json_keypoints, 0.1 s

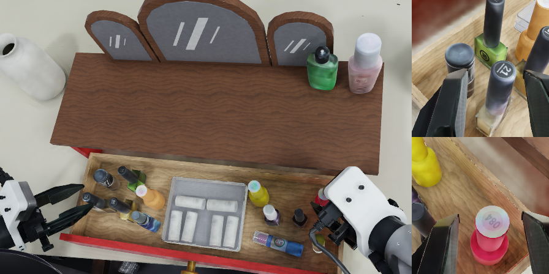R 244 -192 76, 55 61 -57, 73 -68 -2, 33. L 228 160 87, 56 -71 -42, -78 -63 2, 31. Camera 95 -189 709, 34 25 -91, 9 -97 -23
{"right": {"points": [178.5, -265.2, 144.6, 225.1, -174.5, 76.2, 263.7, -210.2, 75.3]}, "left": {"points": [160.8, 245.2, 137.3, 208.6, 144.1, 87.1, 248.1, 175.9, 86.3]}}

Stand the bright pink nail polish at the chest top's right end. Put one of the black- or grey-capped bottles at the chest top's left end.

{"right": {"points": [180.7, -263.0, 131.0, 229.3, -174.2, 62.2, 264.3, -206.8, 61.5]}, "left": {"points": [163.8, 239.6, 127.4, 212.8, 139.6, 77.0, 249.2, 168.4, 76.6]}}
